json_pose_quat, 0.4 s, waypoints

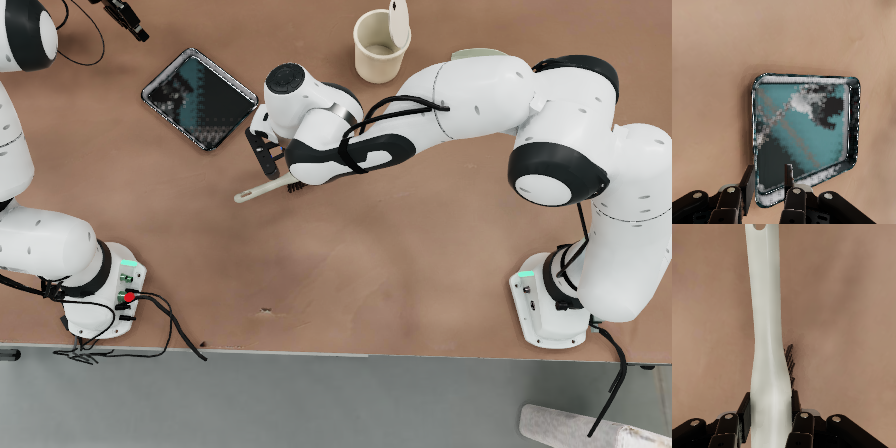R 241 66 87, -9 -2 -100, 88 47 -9, 35. L 580 478 122, -36 -49 -79, -51 -61 61, 28. Camera -190 -8 1175, 27 -1 -96, 2 -100 1
{"right": {"position": [0.241, 0.066, 0.087], "rotation": [0.031, -0.513, -0.857, 0.032], "gripper": 0.035}, "left": {"position": [0.580, 0.478, 0.122], "rotation": [0.307, 0.892, -0.320, -0.091], "gripper": 0.028}}

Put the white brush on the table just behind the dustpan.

{"right": {"position": [0.243, -0.024, 0.097], "rotation": [0.044, -0.511, -0.858, 0.029], "gripper": 0.000}, "left": {"position": [0.572, 0.482, 0.132], "rotation": [0.297, 0.895, -0.315, -0.104]}}
